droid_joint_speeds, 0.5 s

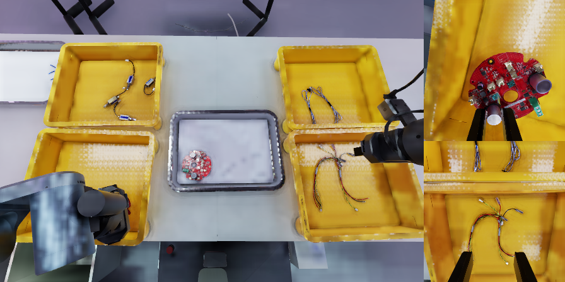R joints -7 -36 -22 -125 -42 108 -83, 244 -375 150, 10 1 -99, 3 -100 -1, 45. L joints -11 64 -47 -141 26 88 -86, 93 248 70, -4 9 -99, 96 28 -2, 16. Camera 130 17 611, 29 -1 -96, 1 -100 1

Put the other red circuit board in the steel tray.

[0.00, 0.00, 0.00, 0.00, 0.00, 0.00, 0.00, 0.00, -0.89, -0.62, -0.22, 0.19, 0.33, 0.67, 0.42, 1.00]
